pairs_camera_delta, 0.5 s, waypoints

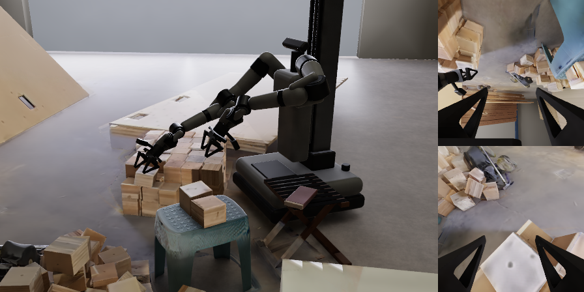R -364 104 2062, -64 73 -23, -57 -24 79, 90. L -55 19 1815, -59 79 16, 21 34 -92, 89. Camera 1050, 0 -94 -34

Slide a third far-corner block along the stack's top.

R: position x=+6 y=+8 z=-1 rotation rx=-0.2 ry=-0.6 rz=-0.8 | L: position x=+0 y=+0 z=+0 rotation rx=+0.1 ry=+0.0 rz=-0.1 grip=+1
